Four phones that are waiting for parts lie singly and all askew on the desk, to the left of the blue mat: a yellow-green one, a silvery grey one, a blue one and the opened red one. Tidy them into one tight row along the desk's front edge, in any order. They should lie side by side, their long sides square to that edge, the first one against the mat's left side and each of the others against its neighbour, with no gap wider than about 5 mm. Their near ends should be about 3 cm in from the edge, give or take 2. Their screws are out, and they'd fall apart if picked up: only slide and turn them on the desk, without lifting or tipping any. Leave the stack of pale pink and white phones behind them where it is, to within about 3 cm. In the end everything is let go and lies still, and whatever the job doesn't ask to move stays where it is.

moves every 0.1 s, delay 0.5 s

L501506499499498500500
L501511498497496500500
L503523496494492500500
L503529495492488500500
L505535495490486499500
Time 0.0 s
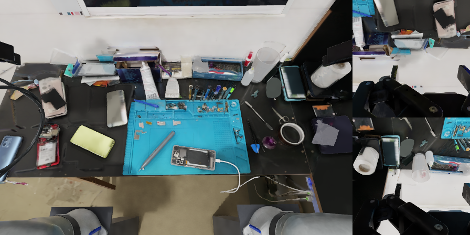C565 R590586322501589546400502498087e573539174 L409582321500589546400500500087e423539172

L506534494490486499500
L504522497493491499500
L504522496493490499500
L504528494492487497500
L504524496493491498500
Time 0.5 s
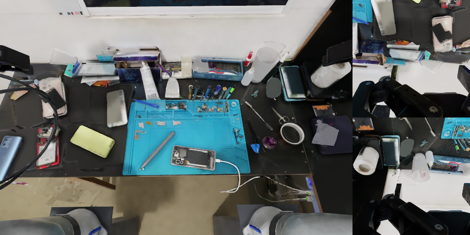C565 R590586322501589546400502498087e573539174 L411594319495593536401501483087e426536176

L504522498494491498500
L504526494492487496500
L504523496494491498500
L504523499495491497500
L505526494493487496500
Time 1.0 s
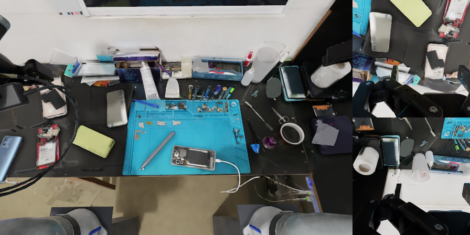C565 R590586322501589546400502498087e573539174 L413608316492598521407500464087e430529183

L504524495493491497500
L504523500494491496500
L506525495494487494500
L504523495495491496500
L504524498496491496500
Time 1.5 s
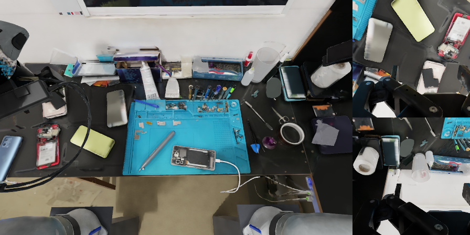C565 R590586322501589546400502498087e573539174 L415620313496600507416501446087e431523193

L506527495494488494500
L504526495494491495500
L503526500496491495500
L506526497495488494500
L504527495496490494500
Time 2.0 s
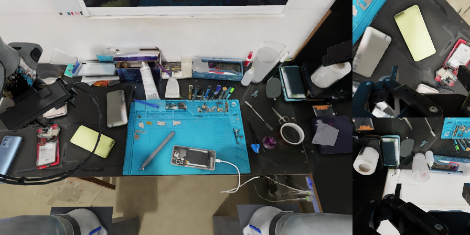C565 R590586322501589546400502498087e573539174 L418632311503600498427501432087e430517205

L503530498497492495500
L505529497497490494500
L506534495496490494500
L504534498497492495500
L504528500498494496500
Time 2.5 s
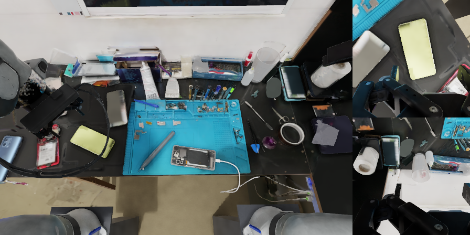C565 R590586322501589546400502498087e573539174 L420647308515598489442500419087e427514219

L503524500499495496500
L502520500499496497500
L502516500500497497500
L501509500
L501507501
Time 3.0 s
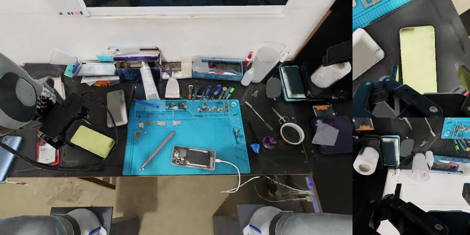C565 R590586322501589546400502498087e573539174 L422662306525596487455500411087e423512236

L501507501500499500500
L501510500
L500509500
L500507501500499499500
L500507501
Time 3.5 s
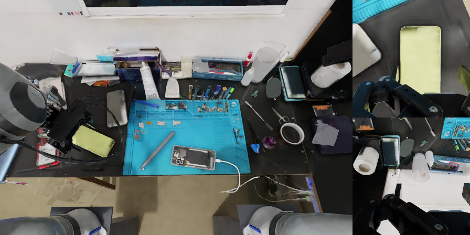C565 R590586322501589546400502498087e573539174 L423669306529595488459501409087e421513247

L500507501
L500505500
hold
hold
hold
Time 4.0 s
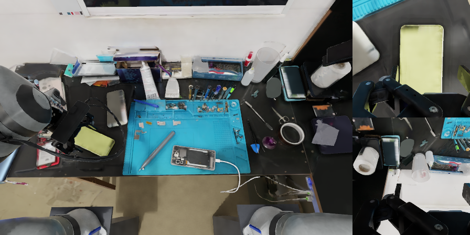C565 R590586322501589546400502498087e573539174 L423673306530594488461501408087e421514251

L500504504501501504500
L499507507503501507500
L500513504502500506500
L500516500
L499513500
L500509502
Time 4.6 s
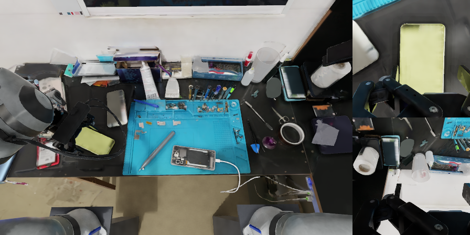C565 R590586322501589546400502498087e573539174 L422674307529595488460501408087e421515254

L501503501
hold
L500499500500500500474
L500497500500500500474
L501497499500503500476
